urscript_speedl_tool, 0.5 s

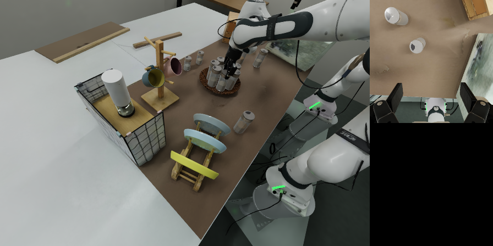R 694 247 1088, -1 100 -3, 64 3 77, 88. L 294 503 723, 0 100 1, 5 1 -100, 57. Camera 619, 9 81 58, 99 -11 0

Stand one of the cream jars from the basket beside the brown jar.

speedl(in_tool([0.000, 0.000, 0.000, 0.00, 0.00, 0.00]), a=5) # right
rq_move(0) # right
speedl(in_tool([-0.001, 0.000, 0.000, 0.00, 0.01, 0.01]), a=5) # left
rq_move(205) # left
